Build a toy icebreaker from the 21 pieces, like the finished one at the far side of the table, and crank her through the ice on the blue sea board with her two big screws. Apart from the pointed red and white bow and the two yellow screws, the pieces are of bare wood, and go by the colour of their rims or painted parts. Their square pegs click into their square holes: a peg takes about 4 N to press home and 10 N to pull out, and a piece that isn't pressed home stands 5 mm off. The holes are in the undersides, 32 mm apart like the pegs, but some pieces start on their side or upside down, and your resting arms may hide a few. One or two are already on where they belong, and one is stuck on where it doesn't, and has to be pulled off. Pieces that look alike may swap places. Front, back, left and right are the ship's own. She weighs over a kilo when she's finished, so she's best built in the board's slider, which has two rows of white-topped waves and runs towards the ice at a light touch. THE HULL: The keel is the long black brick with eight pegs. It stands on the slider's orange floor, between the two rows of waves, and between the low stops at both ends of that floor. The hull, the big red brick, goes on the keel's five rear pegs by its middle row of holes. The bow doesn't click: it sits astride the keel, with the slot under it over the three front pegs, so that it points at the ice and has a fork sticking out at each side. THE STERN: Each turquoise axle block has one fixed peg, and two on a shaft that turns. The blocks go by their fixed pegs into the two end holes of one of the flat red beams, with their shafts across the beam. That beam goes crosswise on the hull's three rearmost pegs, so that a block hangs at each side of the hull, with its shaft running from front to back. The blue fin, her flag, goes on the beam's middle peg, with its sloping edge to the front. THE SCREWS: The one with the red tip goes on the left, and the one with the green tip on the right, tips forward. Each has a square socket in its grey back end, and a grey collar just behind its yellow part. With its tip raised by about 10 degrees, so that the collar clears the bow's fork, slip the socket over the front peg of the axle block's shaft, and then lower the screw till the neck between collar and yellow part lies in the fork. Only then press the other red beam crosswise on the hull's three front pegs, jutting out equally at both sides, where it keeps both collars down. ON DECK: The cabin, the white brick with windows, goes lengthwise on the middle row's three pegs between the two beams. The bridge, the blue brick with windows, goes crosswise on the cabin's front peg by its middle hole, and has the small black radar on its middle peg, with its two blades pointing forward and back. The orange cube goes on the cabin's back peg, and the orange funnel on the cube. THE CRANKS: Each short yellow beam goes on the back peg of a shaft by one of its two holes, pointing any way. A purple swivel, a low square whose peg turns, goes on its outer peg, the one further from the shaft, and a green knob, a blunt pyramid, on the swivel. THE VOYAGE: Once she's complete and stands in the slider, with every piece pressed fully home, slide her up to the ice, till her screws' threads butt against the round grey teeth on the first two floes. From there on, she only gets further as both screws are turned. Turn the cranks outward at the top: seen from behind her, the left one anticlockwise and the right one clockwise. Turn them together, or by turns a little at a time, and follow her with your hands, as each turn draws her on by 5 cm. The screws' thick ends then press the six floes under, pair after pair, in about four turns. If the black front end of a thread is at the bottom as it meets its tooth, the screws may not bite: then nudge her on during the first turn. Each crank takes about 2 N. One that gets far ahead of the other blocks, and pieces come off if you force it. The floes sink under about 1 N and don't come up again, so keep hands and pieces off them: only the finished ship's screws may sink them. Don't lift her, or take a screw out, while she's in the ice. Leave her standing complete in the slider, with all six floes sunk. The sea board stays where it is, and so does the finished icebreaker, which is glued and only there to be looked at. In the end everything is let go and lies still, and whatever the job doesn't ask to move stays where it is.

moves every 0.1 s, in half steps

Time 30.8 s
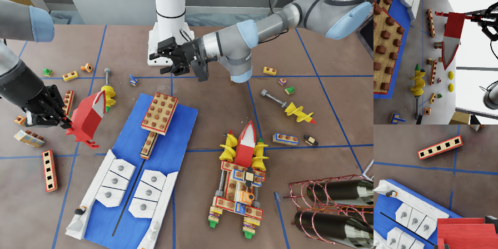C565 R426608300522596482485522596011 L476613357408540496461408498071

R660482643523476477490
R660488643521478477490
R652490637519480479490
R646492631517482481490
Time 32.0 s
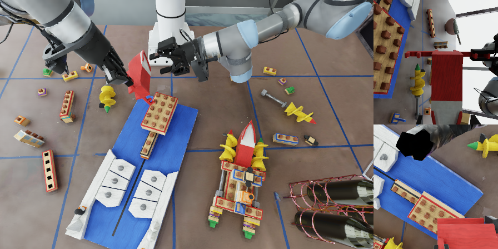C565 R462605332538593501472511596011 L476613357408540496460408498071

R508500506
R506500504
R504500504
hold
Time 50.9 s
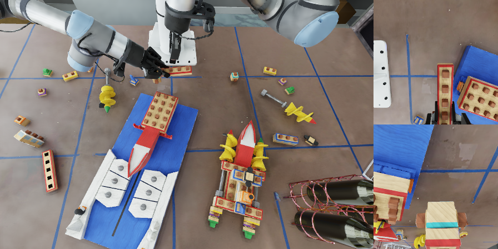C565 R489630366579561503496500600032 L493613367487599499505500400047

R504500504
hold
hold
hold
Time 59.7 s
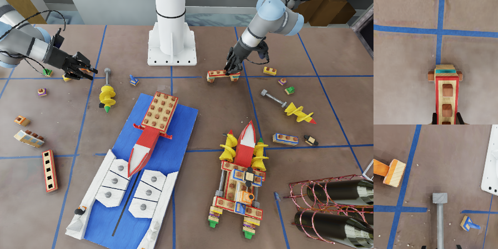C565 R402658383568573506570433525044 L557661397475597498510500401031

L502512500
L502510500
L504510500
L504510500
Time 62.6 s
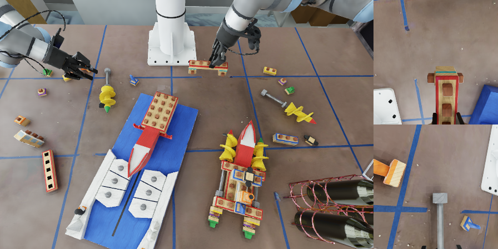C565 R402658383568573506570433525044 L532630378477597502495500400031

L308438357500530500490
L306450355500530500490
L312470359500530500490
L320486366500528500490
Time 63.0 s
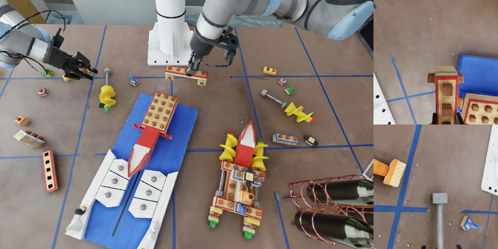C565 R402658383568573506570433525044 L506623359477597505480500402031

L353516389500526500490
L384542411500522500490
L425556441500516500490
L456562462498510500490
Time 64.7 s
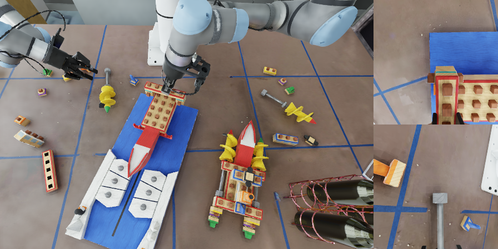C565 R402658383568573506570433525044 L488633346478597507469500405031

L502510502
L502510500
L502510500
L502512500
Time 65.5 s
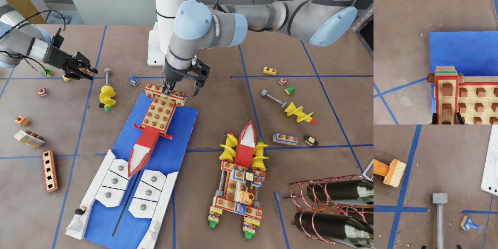C565 R402658383568573506570433525044 L488636346478597508469500405031

L504520500
L504520500
L504516500
L502514500
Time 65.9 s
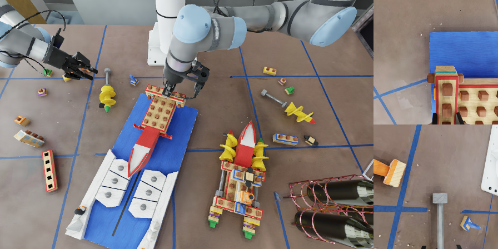C565 R402658383568573506570433525044 L488638346478597508469500405031

L502512500
L502512500
L502510500
L504510500
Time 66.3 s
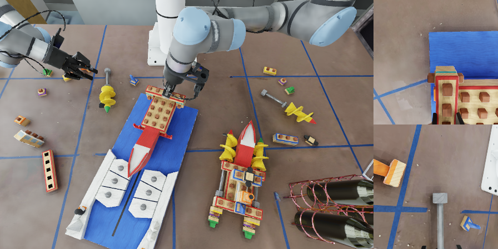C565 R402658383568573506570433525044 L488639346478597508469500405031

L504510500
L504508500
L504508500
L502504500
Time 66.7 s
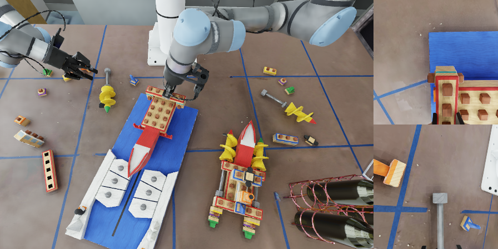C565 R402658383568573506570433525044 L488640346478597508469500405031

L502504500
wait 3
L502506502
L504512502
L504514502
L506516502502498500490
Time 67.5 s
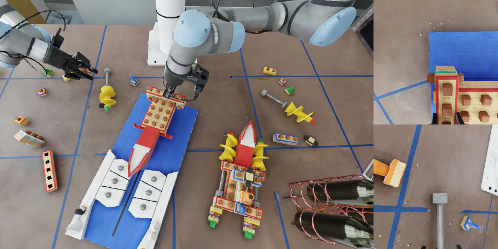C565 R402658383568573506570433525044 L488640346478597508469500405031

L508518502
L508518504
L508518504
L508516504
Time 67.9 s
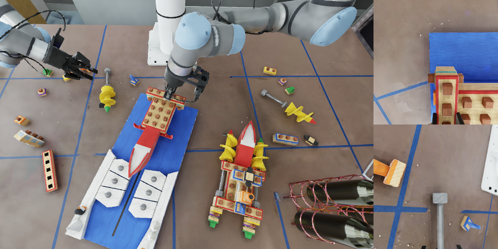C565 R402658383568573506570433525044 L489642346477597508470500405031

L506514504
L506512504
L504508504
L502506502
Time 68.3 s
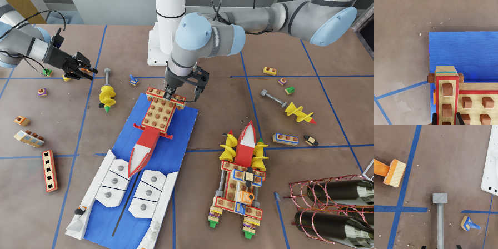C565 R402658383568573506570433525044 L489642346476597508470500405031

L502502502
L500500502
hold
hold
hold
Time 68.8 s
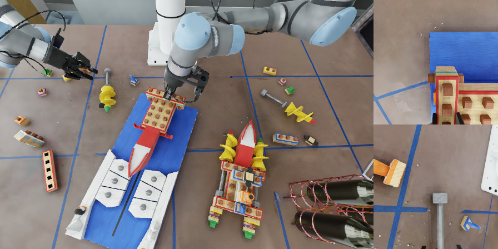C565 R402658383568573506570433525044 L489642346477597508470501405031

hold
hold
L500500502500502500514
L500500502500502500513
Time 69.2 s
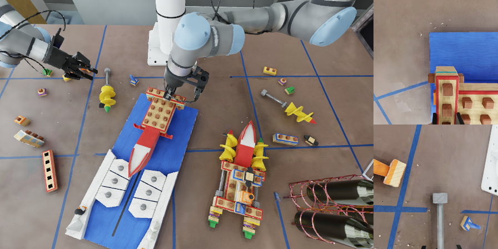C565 R402658383568573506570433525044 L489642346477597508470501405031

L504482500500502500513
L508462498500502500513
L540440506492506504511
L570422509484508507500
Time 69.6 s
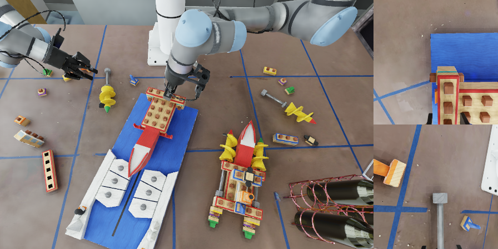C565 R402658383568573506570433525044 L490639347477597508469500405044

L619424523473512511500
L660432537467516513500
L694446549463518512500
L714458558461518512500
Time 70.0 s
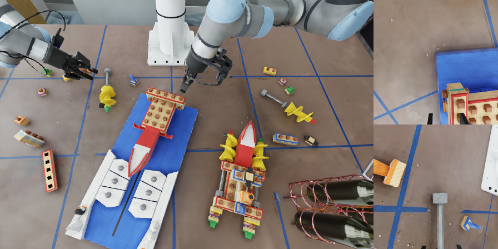C565 R402658383568573506570433525044 L508632351473596497464487408043

L723472562462518510500
L729480566462518510500
L729490570462520510500
L731496570462518508500
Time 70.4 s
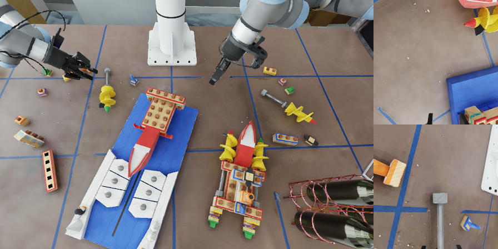C565 R402658383568573506570433525044 L535630358468594484458471414043

L729504570460518508500
L731508570460518506500
L729516568460518506500
L731520568460518506500
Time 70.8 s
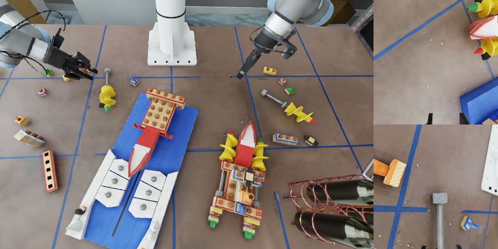C565 R402658383568573506570433525044 L563632366464589472453456423043

L729528566460516504500
L731538564460516502500
L731550562458516502500
L730560560458516502500
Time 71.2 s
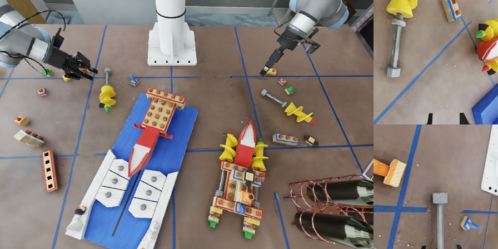C565 R402658383568573506570433525044 L591638374460582460448444435043

L712576552458514500500
L694588543458514500500
L645598523464512500500
L600604504468510499500
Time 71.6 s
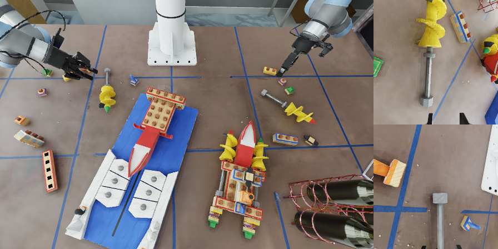C565 R402658383568573506570433525044 L612647379458575450445435448043

L553590488478506499500
L515576479486504499500
L499552480492502500500
L493532484
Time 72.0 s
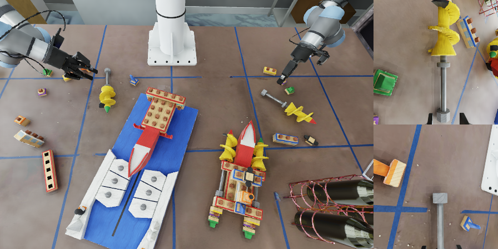C565 R402658383568573506570433525044 L618658378457571445444431455043

L494516490
L494506494
L496502496
L496500498
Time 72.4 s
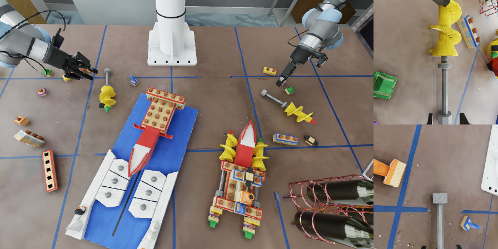C565 R402658383568573506570433525044 L618660377457571444444430456043

L496500498
hold
hold
hold
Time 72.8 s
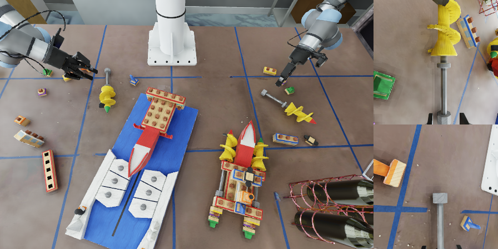C565 R402658383568573506570433525044 L617660377457570444444430456043

hold
hold
L499504488500500502487
L497510474498500502487
L494526460498500504487
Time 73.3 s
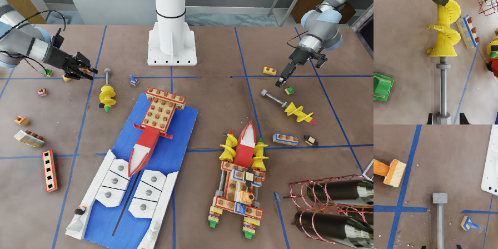C565 R402658383568573506570433525044 L617660376456570444444430456043

L490542448496500504490
L484548449
L480552451
L480544461
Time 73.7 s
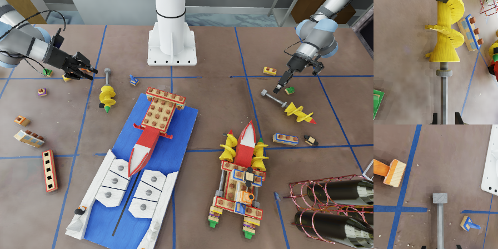C565 R402658383568573506570433525044 L616665370455569443445428457030

L481536469
L487524479
L493516488
L496510494
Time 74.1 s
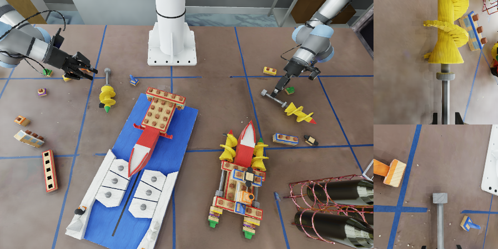C565 R402658383568573506570433525044 L614669367455568443445428457030

L498506496
hold
hold
hold
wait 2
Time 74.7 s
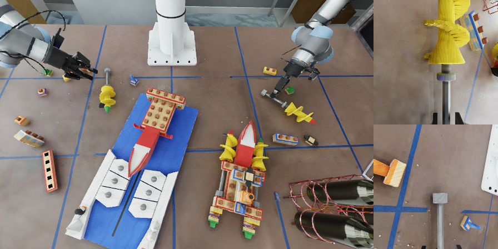C565 R402658383568573506570433525044 L613669366455569443445428457030

L500500500500500500470
L500498500500500500470
L500498500500500500470
L500500500
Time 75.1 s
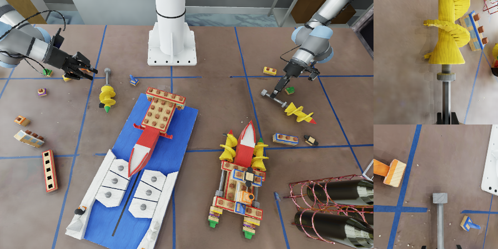C565 R402658383568573506570433525044 L614669366455569443445428457015

L500498502500500500482
L500498502500500500487
L500498502500500500487
L502500502500500500487
L502482500
L502464500
L488430493500506498490
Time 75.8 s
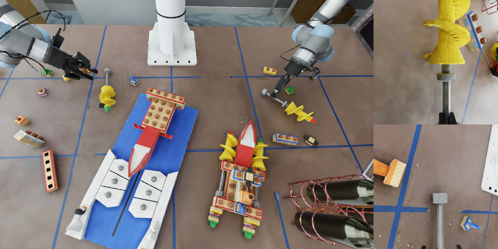C565 R402658383568573506570433525044 L613667366455569443445428457012

L476402489502512498490
L433390469502524494490
L392384451504534492490
L353396433504542490490
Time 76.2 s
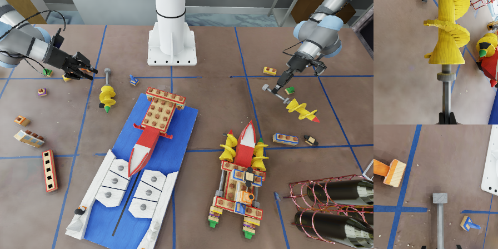C565 R402658383568573506570433525044 L607656363452570447440430461012

L323406420504548490490
L304420411502550492490
L294430407502550494490
L290440404502550496490
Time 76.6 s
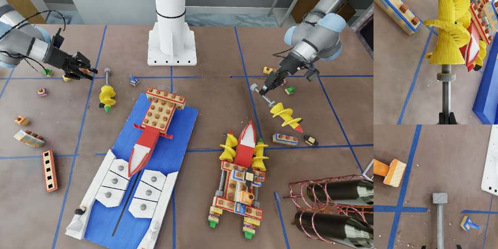C565 R402658383568573506570433525044 L584646353445573459431433473012

L286448404500550496490
L284456402500550496490
L282462402500550498490
L282470402500550498490
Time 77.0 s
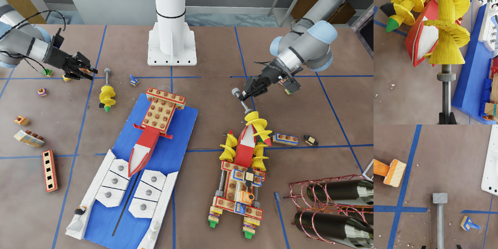C565 R402658383568573506570433525044 L562642343440574470426434486012

L280474404500550500490
L280478404500552502490
L280482404498552502490
L280488406498552504490
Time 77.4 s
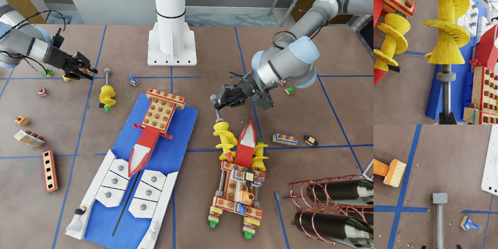C565 R402658383568573506570433525044 L535639332435574483425434502012

L278492408498554506490
L288500416498552506490
L299506423498552508490
L336522449496548508490
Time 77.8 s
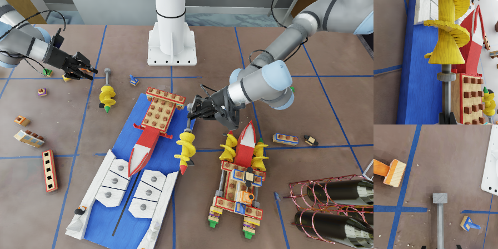C565 R402658383568573506570433525044 L509640322431573498428433519012

L373538472496544510490
L420544494498532508490
L453548514498522506490
L475536517500512504490
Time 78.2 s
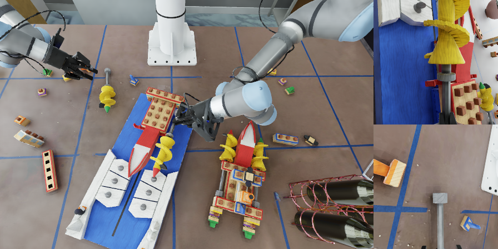C565 R402658383568573506570433525044 L495645318429570508435431531012

L487524513500506502490
L494512508
L496506504
L496502502
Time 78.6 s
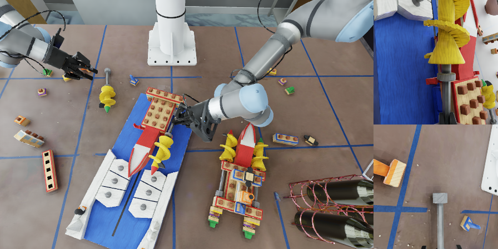C565 R402658383568573506570433525044 L494648320429570510436430532012

L496500502
L496498500
hold
hold
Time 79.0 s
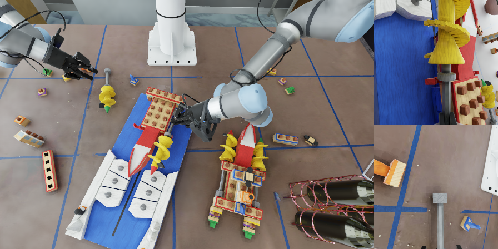C565 R402658383568573506570433525044 L494648320429570510436430533012

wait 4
L502500502
L504500504498498500490
L504502506
L506502508
L504504510
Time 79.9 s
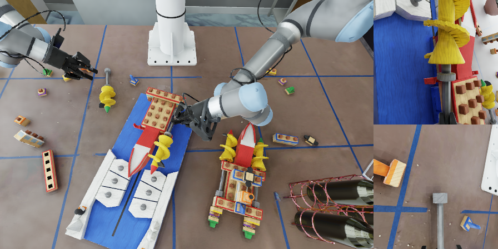C565 R402658383568573506570433525044 L494647320429570509436430533012

L504502510
L504502510
L504502510
L504502510
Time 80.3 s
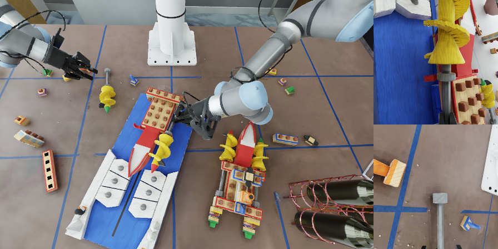C565 R402658383568573506570433525044 L494647321429570509436431533012

L504502510
L504502510
L504502510
L504502508
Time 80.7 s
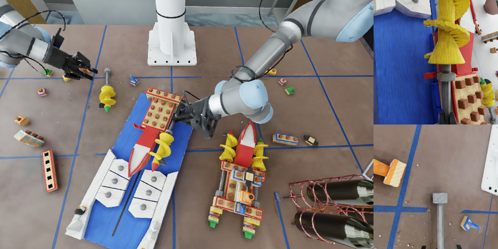C565 R402658383568573506570433525044 L495647322429570509436431533012

L502502506
L502502504
L502502504
L500502502
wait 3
L502502504
L504502506
L504502508
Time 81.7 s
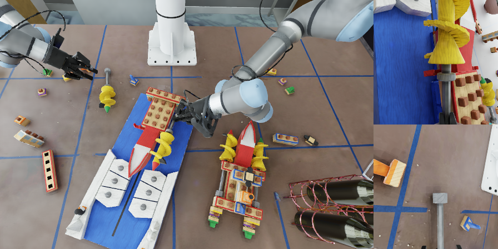C565 R402658383568573506570433525044 L495648323429570509436431533012

L504500508502500500490
L504502506506500498490
L502502506510500498490
L502504504514500497490
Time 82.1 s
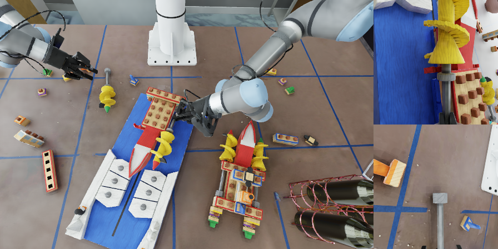C565 R402658383568573506570433525044 L495648324429570510436430531012

L500506502516500495490
L500506500518502495490
L500508500520502493490
L500508500520500495490
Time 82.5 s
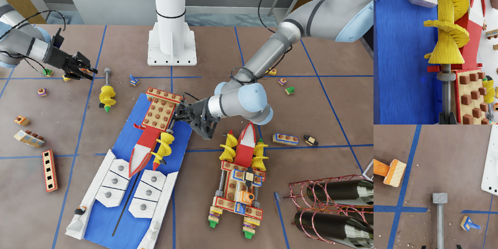C565 R402658383568573506570433525044 L495649325431571515434430527012

L500506498518500495490
L500504498514500497490
L500502498510500496490
hold
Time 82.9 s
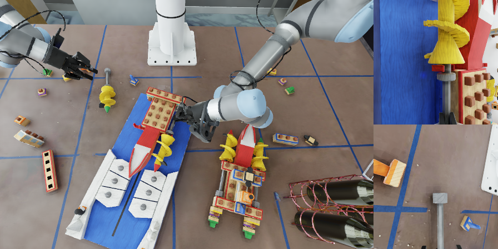C565 R402658383568573506570433525044 L496650325432571520433429522012

hold
hold
hold
hold
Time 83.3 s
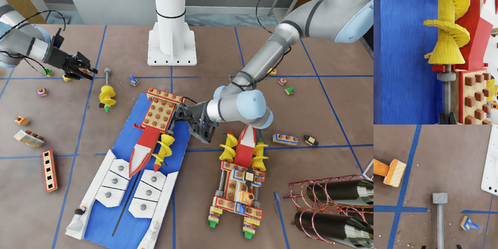C565 R402658383568573506570433525044 L496650325433571521432429521012

hold
hold
R510508508500500500486 L500500500498500500537
R519514517500500498486 L502502500498500500537
R531532523502500498486 L514488497500500500537
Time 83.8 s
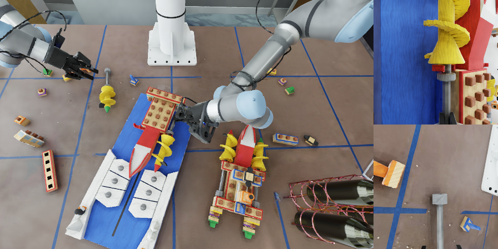C565 R403658384569573506570433525039 L496650325433571521432430521016

R541548528 L526476493500500500537
R543554524502500498495 L538470490510482494529
R543556518 L549464484521466487514
R540548512 L565466483533442477500
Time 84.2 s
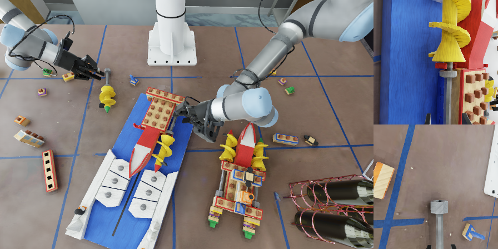C565 R408664386569572506569432524030 L499647324433572520430430514049

R534540508 L579470482541424470500
R524528505 L595472482548408466500
R516518503 L605476481552400464500
R508510502 L613480481552392464500
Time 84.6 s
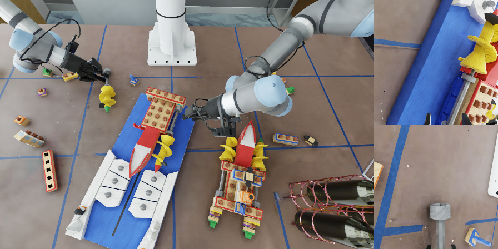C565 R411668387569572506569432524030 L510644322438578511423442475049

R504506500 L619482481552390466500
L623484481549386468500
L625486484547384472500
L625488484545384474500
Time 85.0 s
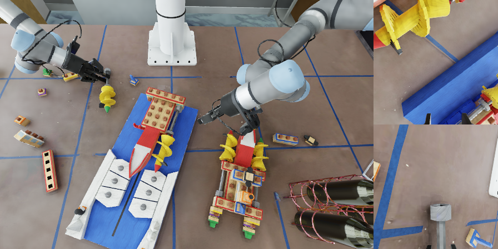C565 R412669387569572506569432524030 L524643321446584502438462431049

L627488484543382478500
L627490484541382480500
L629490484541380482500
L629492484539378486500
